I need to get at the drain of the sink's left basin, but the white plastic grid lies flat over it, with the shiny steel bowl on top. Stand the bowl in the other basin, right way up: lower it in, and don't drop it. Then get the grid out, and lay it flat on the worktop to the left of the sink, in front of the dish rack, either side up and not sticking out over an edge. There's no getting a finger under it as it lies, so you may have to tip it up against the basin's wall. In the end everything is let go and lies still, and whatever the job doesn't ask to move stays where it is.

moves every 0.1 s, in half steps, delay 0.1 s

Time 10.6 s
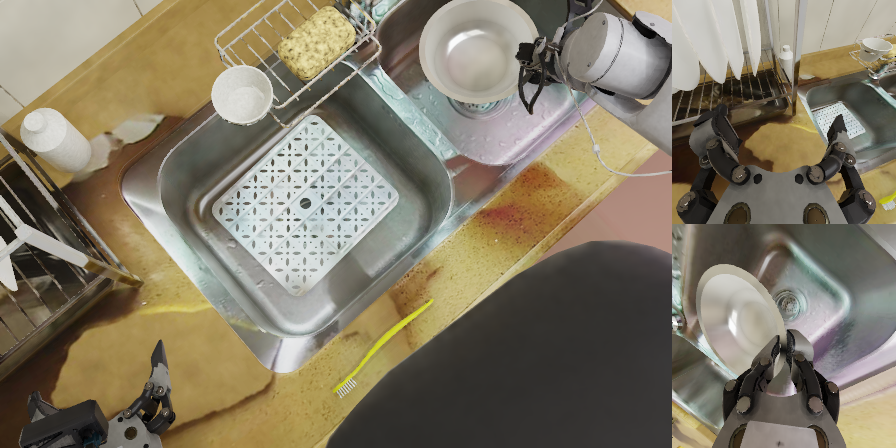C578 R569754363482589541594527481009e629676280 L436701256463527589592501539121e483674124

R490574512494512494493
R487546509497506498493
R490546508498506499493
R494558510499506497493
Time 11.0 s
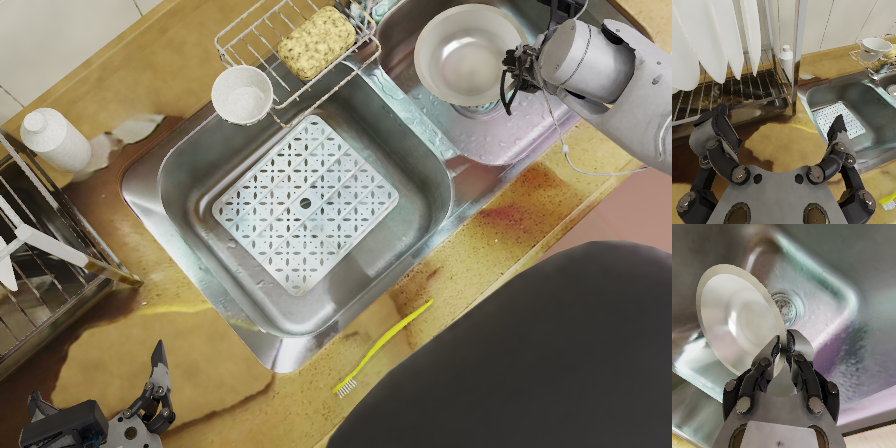C578 R568766365488591540594524474009e621682281 L436701256463527589592501539121e483674124

R493566503497506498493
R493554500
R494542501
R496536500499500497493
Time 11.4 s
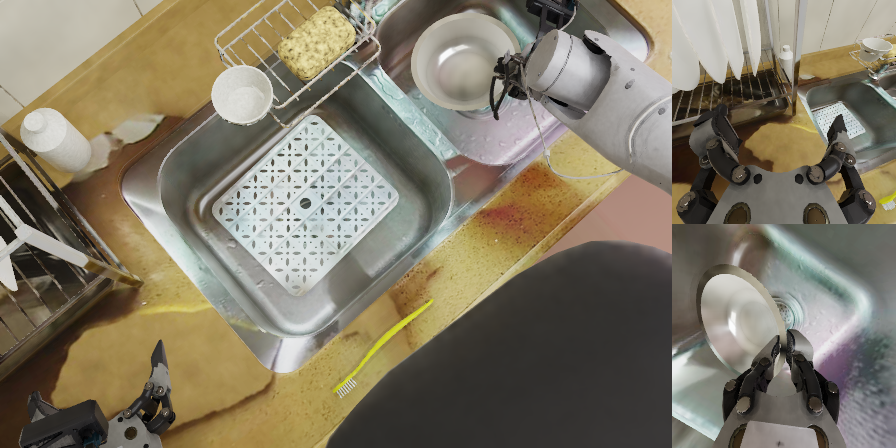C578 R568776366491592539593522470009e614686282 L436701256463527589592501539121e483674124

R496530500
R494524501
R497516501
R497514501
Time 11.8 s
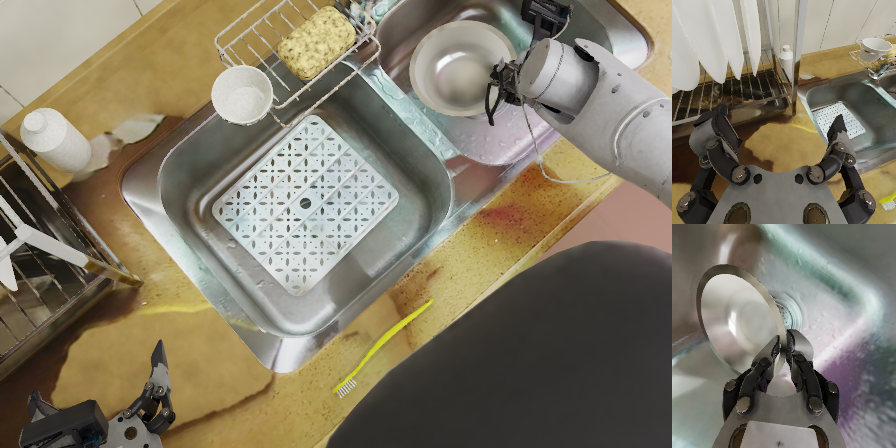C578 R568782366492592539593521470009e610688282 L436701256463527589592501539121e483674124

R496516500
R498518496
R499520494
R500522493
